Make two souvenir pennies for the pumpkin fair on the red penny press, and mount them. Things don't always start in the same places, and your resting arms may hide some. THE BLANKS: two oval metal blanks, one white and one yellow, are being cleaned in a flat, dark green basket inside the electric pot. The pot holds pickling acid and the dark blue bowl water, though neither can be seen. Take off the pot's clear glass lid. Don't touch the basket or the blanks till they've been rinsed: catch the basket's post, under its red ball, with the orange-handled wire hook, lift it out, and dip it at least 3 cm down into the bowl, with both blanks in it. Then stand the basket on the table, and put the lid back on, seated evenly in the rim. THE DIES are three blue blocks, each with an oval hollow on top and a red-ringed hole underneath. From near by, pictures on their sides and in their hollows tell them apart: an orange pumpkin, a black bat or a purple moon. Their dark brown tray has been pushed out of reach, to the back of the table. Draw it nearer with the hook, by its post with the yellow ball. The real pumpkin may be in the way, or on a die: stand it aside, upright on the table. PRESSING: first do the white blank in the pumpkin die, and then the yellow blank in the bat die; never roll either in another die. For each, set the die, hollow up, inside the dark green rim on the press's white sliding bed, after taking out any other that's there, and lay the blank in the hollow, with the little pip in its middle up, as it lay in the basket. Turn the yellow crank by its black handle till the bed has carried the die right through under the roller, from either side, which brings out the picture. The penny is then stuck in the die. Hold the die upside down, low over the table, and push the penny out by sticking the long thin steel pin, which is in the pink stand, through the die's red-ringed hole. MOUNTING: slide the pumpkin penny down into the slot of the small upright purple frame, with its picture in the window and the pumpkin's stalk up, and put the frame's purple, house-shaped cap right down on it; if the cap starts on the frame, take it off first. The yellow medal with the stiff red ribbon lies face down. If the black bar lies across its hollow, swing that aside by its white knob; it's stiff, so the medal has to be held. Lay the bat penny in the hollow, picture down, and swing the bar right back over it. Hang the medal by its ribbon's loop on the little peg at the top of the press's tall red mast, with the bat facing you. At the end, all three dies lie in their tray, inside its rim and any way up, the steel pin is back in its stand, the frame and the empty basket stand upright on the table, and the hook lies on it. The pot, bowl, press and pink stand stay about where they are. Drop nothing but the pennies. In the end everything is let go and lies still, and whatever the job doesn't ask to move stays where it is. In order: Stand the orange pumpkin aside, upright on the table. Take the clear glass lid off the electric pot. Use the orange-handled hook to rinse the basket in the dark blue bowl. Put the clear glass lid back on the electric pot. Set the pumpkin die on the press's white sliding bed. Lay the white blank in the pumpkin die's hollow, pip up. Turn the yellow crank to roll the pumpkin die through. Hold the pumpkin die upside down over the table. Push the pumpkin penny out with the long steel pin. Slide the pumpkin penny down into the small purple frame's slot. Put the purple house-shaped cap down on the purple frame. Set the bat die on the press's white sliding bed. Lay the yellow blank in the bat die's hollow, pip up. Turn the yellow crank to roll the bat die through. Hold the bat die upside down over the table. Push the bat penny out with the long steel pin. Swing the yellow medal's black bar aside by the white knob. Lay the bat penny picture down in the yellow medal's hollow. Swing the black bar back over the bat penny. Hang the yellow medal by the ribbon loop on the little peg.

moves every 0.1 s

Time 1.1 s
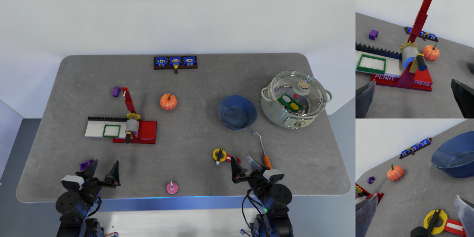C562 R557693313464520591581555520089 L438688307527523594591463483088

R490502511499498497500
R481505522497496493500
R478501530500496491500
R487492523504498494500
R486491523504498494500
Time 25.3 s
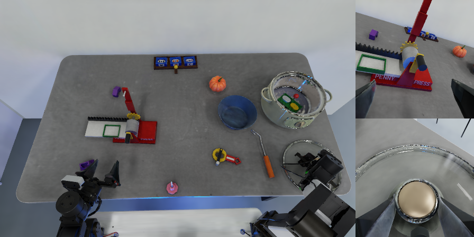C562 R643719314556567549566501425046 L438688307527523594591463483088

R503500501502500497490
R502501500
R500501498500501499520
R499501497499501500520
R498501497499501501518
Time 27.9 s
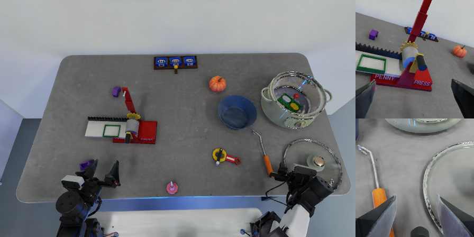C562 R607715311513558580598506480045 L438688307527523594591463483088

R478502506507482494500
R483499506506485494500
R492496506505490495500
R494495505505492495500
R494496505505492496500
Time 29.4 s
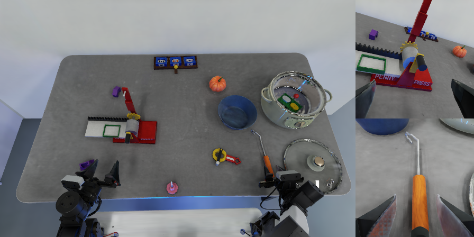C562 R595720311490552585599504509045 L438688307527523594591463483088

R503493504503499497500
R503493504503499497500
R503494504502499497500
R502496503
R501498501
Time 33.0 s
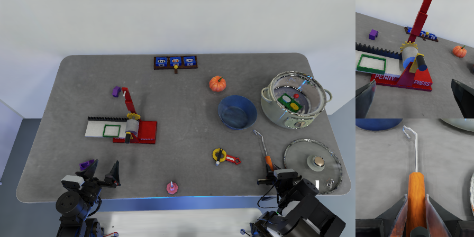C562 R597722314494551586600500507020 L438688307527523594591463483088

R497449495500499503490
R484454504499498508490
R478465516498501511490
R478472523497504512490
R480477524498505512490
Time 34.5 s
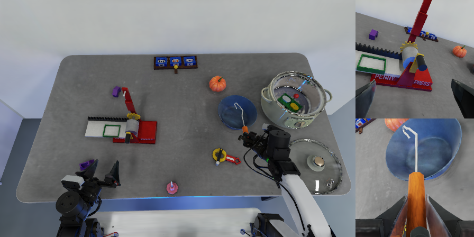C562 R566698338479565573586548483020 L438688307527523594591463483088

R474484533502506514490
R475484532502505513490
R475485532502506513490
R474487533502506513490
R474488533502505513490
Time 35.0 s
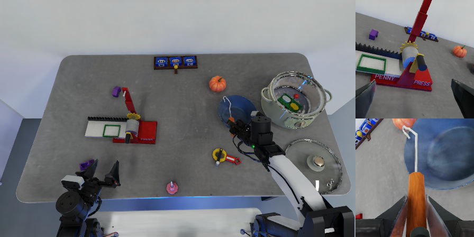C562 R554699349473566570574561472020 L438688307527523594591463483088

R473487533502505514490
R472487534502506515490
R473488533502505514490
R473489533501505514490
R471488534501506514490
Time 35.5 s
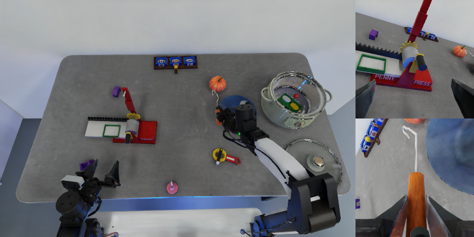C562 R541700361467565568559571461020 L438688307527523594591463483088

R472489532501505514490
R472489532501505514490
R472489533501505515490
R471489531501505515490
R471489532501505515490
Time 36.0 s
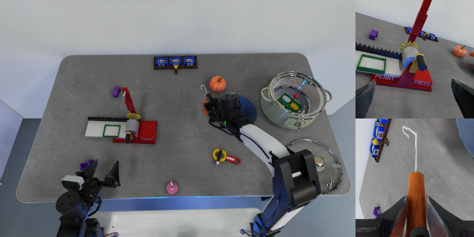C562 R528701373461563567540577451020 L438688307527523594591463483088

R470490533500505515490
R471490531500504515490
R471490530500504515490
R470490530500504515490
R472490529500504515490
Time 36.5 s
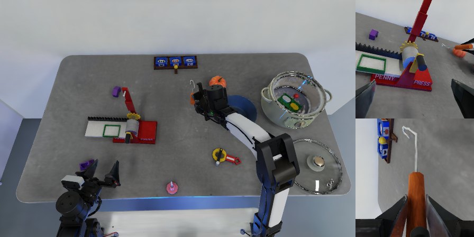C562 R515702385456560567521579443020 L438688307527523594591463483088

R481490520502502511490
R484490518502501509490
R484489518502501508490
R484489517502501508490
R486491514502501507490
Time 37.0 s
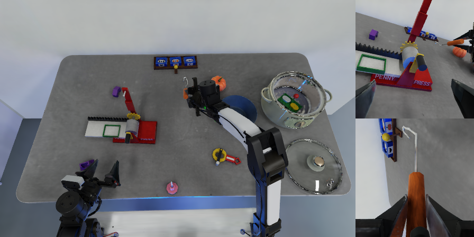C562 R508702391453557567509579440020 L438688307527523594591463483088

R489491512502500506490
R490491511503500506490
R491491511503500505490
R490490511503500505490
R491489511503500505490
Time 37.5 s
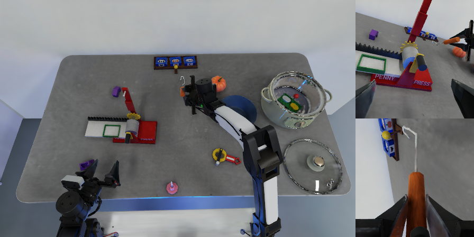C562 R505703393451556567504578438020 L438688307527523594591463483088

R492490510503499505490
R495492507503499503490
R496491505503499502490
R497490505504499502490
R497489505504499502490
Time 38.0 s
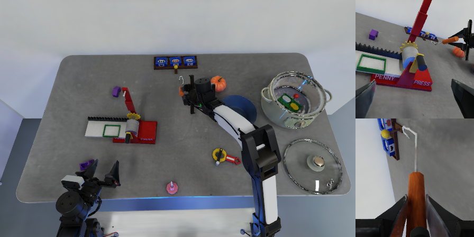C562 R504703394451555567502578437020 L438688307527523594591463483088

R497489506504498502490
R497490506504498502490
R498491505503499502490
R499496503
R500498501
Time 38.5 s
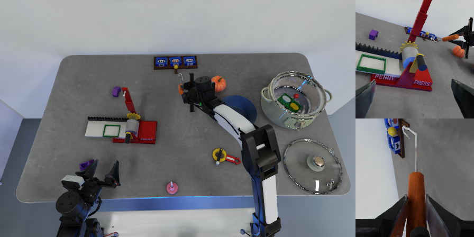C562 R503701395449553568502580439020 L438688307527523594591463483088

hold
hold
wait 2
R499502513501501499490
R498505526501502498490
R499508530
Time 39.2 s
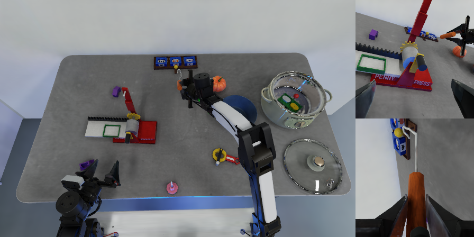C562 R502701402449551569501581441020 L438688307527523594591463483088

R501509527
R502506525
R501505524
R498505520
R496506517
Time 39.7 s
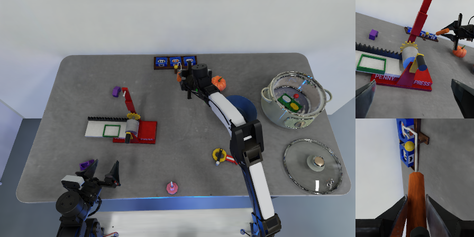C562 R501702414451551570501581442020 L438688307527523594591463483088

R490506508
R485505502
R485504494
R489503489
R497502486
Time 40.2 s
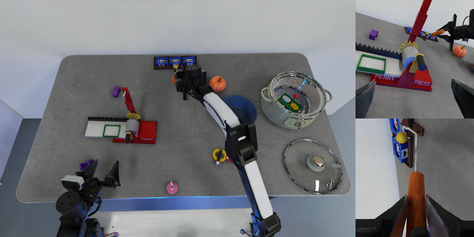C562 R496706413450554568503579439020 L438688307527523594591463483088

R501495485
R501493485
R500494485
R499496483
R498497482
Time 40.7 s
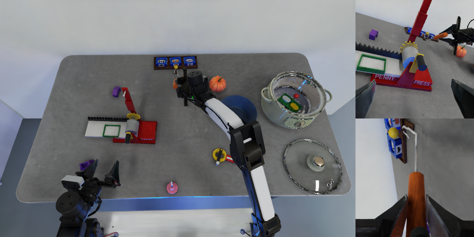C562 R497705405451553569503580440020 L438688307527523594591463483088

R496496476
R494496468
R492497463
R492498462498499501490
R493498462
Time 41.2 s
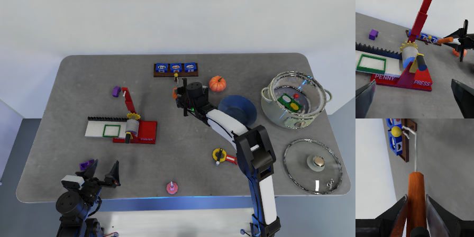C562 R497704391452553570502581441020 L438688307527523594591463483088

R493499461
R493500461497500501490
R493500461497500501490
R493501460497499501490
R493501460497499500490
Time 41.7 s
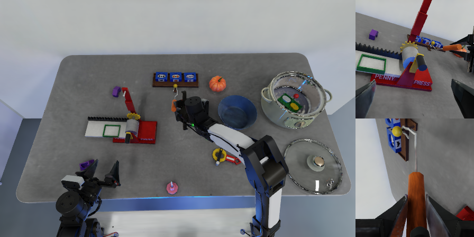C562 R496703374452553569502580440020 L438688307527523594591463483088

R493501461497499500490
R494501460497500501490
R494501460497500501490
R494501460497499501490
R494502460497499500490
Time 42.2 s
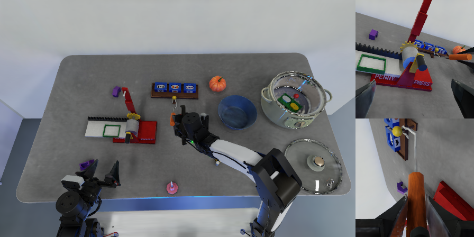C562 R494703357452555569502579439020 L438688307527523594591463483088

R495502460497499500490
R495501460497499500490
R495501460497499501490
R495502460496500501490
R495503460496500500490
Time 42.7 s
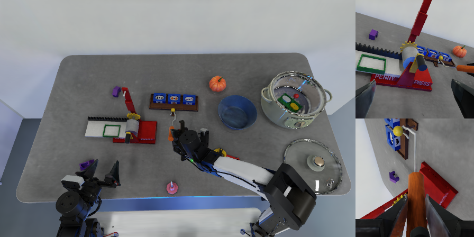C562 R493702340452555568501578438020 L438688307527523594591463483088

R496504467497499500490
R498505475497499500490
R500504485
R500504491
R500504493
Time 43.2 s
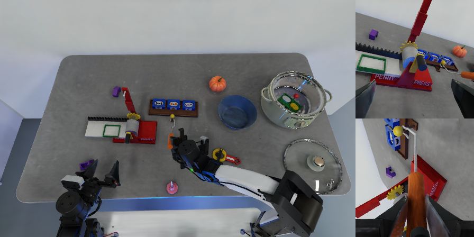C562 R492701334451555568501578437020 L438688307527523594591463483088

R499504493
R500504505
R500504518
R500503525
R500499525
R503497519
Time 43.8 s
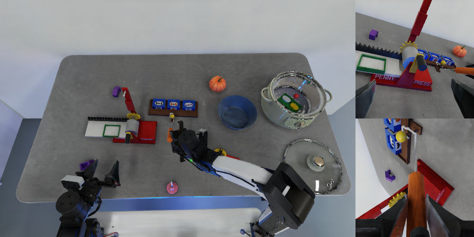C562 R492703341450557565502576435020 L438688307527523594591463483088

R506498514
R513497508
R518498504
R514498502
R512497501
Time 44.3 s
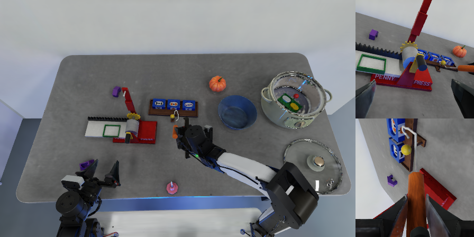C562 R497703344451558565502576435020 L438688307527523594591463483088

R513496500
R514495501
R510497501
R511494499
R515491497
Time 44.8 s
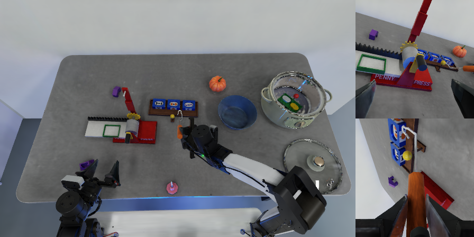C562 R502701343450557565502576435020 L438688307527523594591463483088

R511492499
R505496500
R502499500
R502499501
R502498501
R502498501
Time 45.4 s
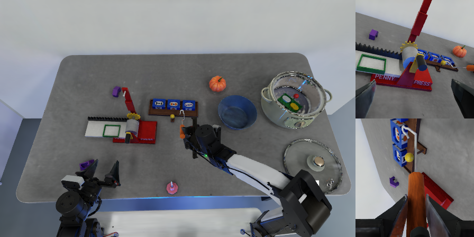C562 R504700343450557565502576435020 L438688307527523594591463483088

R502498502
R501499501
hold
hold
R512481502500502500490
R523463504
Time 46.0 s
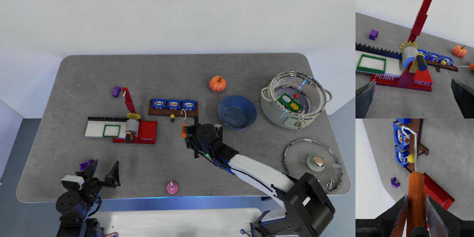C562 R507695344451557566501576435020 L438688307527523594591463483088

R530463509500505500490
R532479510498508500490
R533491510496509500490
R521493508498506501490
R520490509499506502490
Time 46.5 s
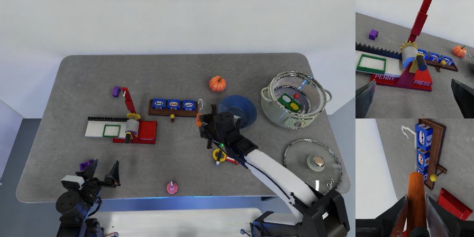C562 R521686349459558571494576435020 L438688307527523594591463483088

R525487511498507502490
R533483514499510502490
R521489509499506501490
R520491508498506501490
R526488511498508502490
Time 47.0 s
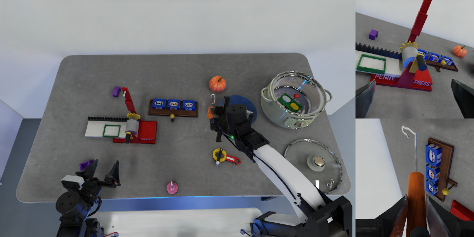C562 R533680355468558575485575435020 L438688307527523594591463483088

R532485514499510502490
R520491508499506502490
R520491508499506502490
R526488511498507502490
R533484515499509502490
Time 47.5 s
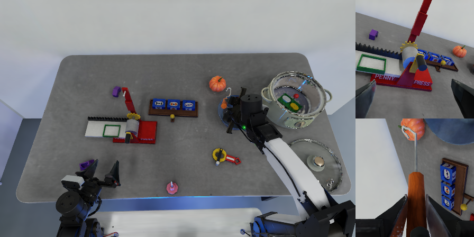C562 R546674361477558578475574437020 L438688307527523594591463483088

R520491509498506501490
R519493508498506502490
R525490511498508502490
R533486514499510502490
R521491509499506501490
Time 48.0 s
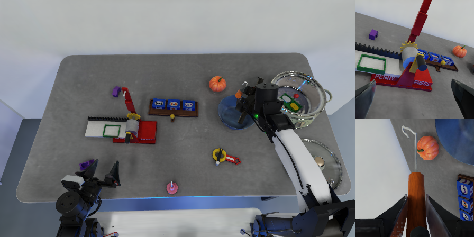C562 R559669367487559579466573440020 L438688307527523594591463483088

R521493508498506501490
R527491510498508502490
R534487513499510502490
R521492508499507502490
R521496506498507502490
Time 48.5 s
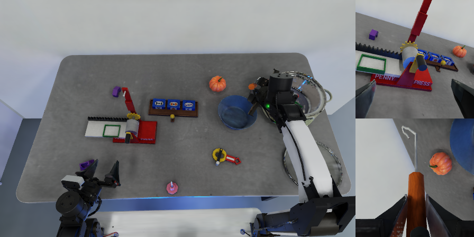C562 R570664372495560580459571443020 L438688307527523594591463483088

R529497506498509502490
R536496507498510502490
R537499505498510502490
R537503502498511502490
R535505501499510502490
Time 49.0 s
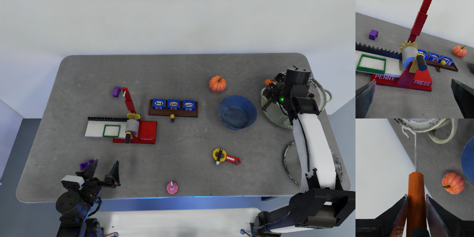C562 R587664374507562578449569449020 L438688307527523594591463483088

R536507499499510502490
R537508498499510501490
R535508498499510501490
R524507499500507501490
R519506500500506501490
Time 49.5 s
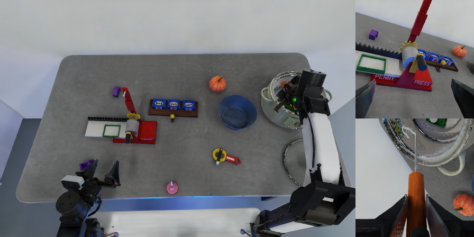C562 R602667373517564575442568456020 L438688307527523594591463483088

R518506500500505502490
R518506499500505502490
R516505499500504501490
R511504501500503501490
R508505501
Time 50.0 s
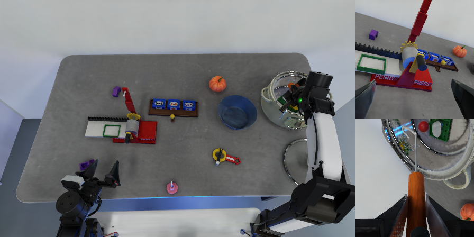C562 R610669373522565573438567459020 L438688307527523594591463483088

R508504500500502501490
R507502501501502501490
R507503501500502501490
R508504501500503501490
R505503501
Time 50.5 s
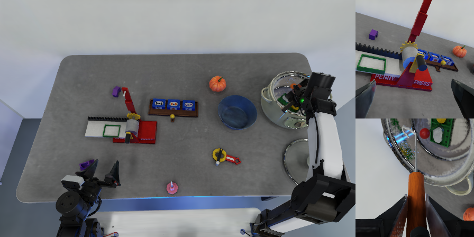C562 R613670373523565573437567461020 L438688307527523594591463483088

R503501501
R502501501
hold
hold
hold
hold
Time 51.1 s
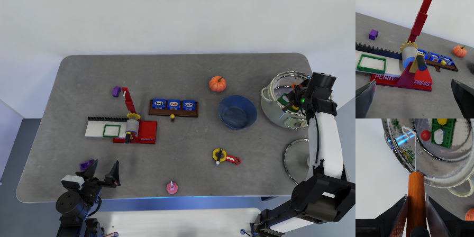C562 R613670373524565572436567461020 L438688307527523594591463483088

hold
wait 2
R500512500
R500524499
R499530499
R499525501
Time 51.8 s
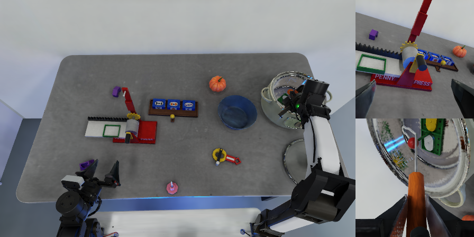C562 R613680372524566572436566461020 L438688307527523594591463483088

R493515503
R487509503
R483503500
R484499495
R485496492
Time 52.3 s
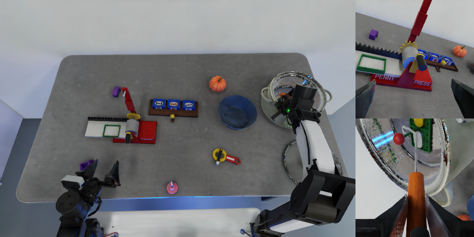C562 R607684371524565572436566461020 L438688307527523594591463483088

R485496492
R490491494
R495486497
R498480498
R498475499
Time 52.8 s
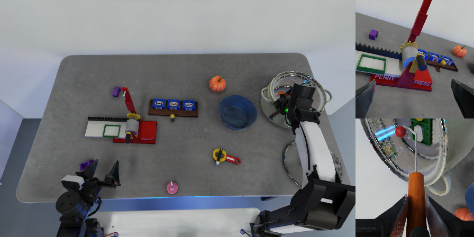C562 R604678370524565572436567462020 L438688307527523594591463483088

R499469498
R499462499
R500458499
R499458498
R499461498
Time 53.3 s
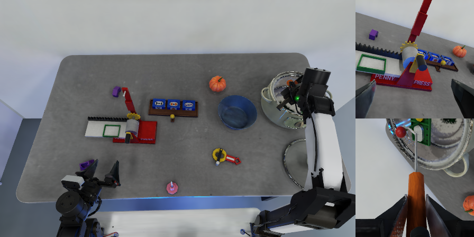C562 R605660370524564573436567463020 L438688307527523594591463483088

R499462498
R499477498
R499492498
R499501498
hold
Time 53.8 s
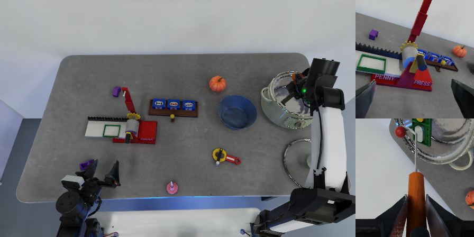C562 R605653370524565572435566462020 L438688307527523594591463483088

R499497500
R499497500
R499497500
R499497500
R499497500
R500498500
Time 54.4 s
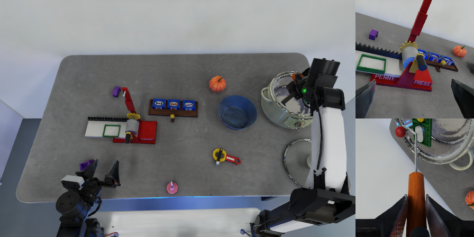C562 R605653370524565572436567462020 L438688307527523594591463483088

hold
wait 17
R488498499
R477495497500499501490
R467496491500496501490
R466500486499494500490
